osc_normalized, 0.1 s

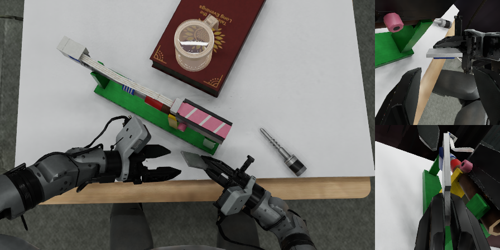R 207 -48 105, 61 79 4, 66 -54 52, 5. L 204 19 152, 4 -88 -47, -74 -34 58, 52. Camera 125 -11 952, 18 -1 -98, -4 -100 0

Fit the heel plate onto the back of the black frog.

[-0.001, 0.004, 0.001, 0.000, 0.000, 0.000, 1.00, 0.000, 0.000, 0.000, 0.000, 0.000, 0.000, -0.28]
